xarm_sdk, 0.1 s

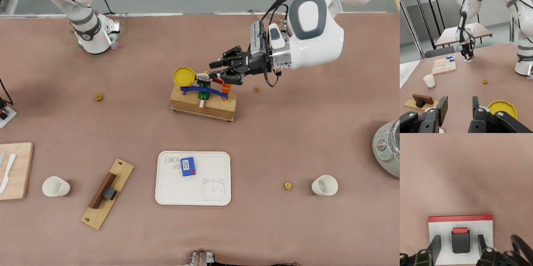R 406 -910 18, 0 -1 -100, -82 57 -1, 51. L 414 44 387, 0 -94 -34, -99 5 -16, 34. Camera 852 20 1050, -33 -2 -94, -1 100 -2
right.set_servo_cartesian([406.3, -910.3, 17.7, -179.7, -0.1, -125.0])
right.set_gripper_position(511)
left.set_servo_cartesian([413.7, 44.1, 386.6, -154.8, -68.1, -116.6])
left.set_gripper_position(344)

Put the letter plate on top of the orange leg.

right.set_servo_cartesian([405.2, -908.8, 17.4, -179.9, 0.0, -125.1])
right.set_gripper_position(473)
left.set_servo_cartesian([413.7, 44.1, 386.6, -154.7, -68.0, -116.6])
left.set_gripper_position(347)
